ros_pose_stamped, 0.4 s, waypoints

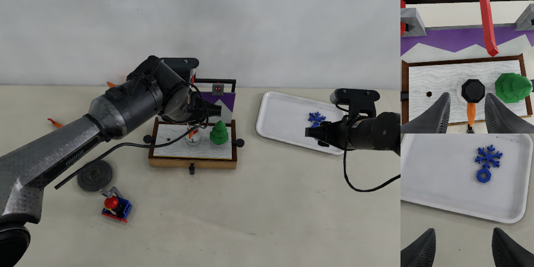R 446 -319 139, 56 -2 -83, -5 -100 -1, 51. L 459 26 188, 50 -9 -86, -12 -99 4, 33. Camera 91 -20 628, 58 2 -81, 4 -100 0
right_pose: {position: {x: 0.4463, y: -0.3190, z: 0.1387}, orientation: {x: 0.956, y: -0.024, z: 0.291, w: 0.001}}
right_gripper: {position: 0.0508}
left_pose: {position: {x: 0.4590, y: 0.0259, z: 0.1877}, orientation: {x: 0.964, y: -0.050, z: 0.260, w: 0.036}}
left_gripper: {position: 0.0325}

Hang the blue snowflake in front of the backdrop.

right_pose: {position: {x: 0.5448, y: -0.3570, z: 0.0601}, orientation: {x: 0.952, y: -0.158, z: 0.258, w: 0.043}}
right_gripper: {position: 0.0513}
left_pose: {position: {x: 0.3881, y: 0.1429, z: 0.2142}, orientation: {x: 0.949, y: -0.105, z: 0.295, w: 0.044}}
left_gripper: {position: 0.0339}
